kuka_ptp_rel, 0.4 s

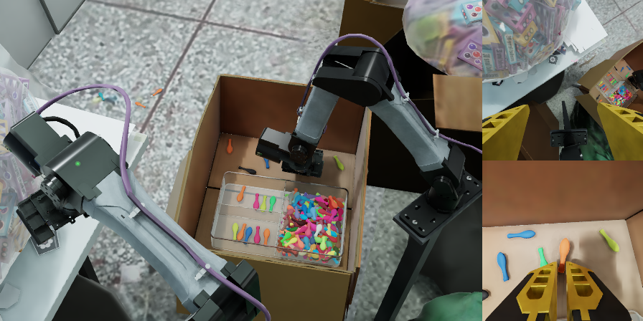R joints 28 135 56 -6 35 81, 333 -236 -137, 33 -47 -82, -81 -59 1, 8. L joints 12 78 98 -83 7 10, 277 349 303, 46 -2 -89, 0 -100 2, 93. Camera -279 463 1094, 47 -38 -80, -63 -78 0

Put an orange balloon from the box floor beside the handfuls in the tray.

R: PTP_REL {A1 9.83, A2 -1.77, A3 9.00, A4 -16.63, A5 -1.66, A6 11.35}
R: GRIP(0.0)
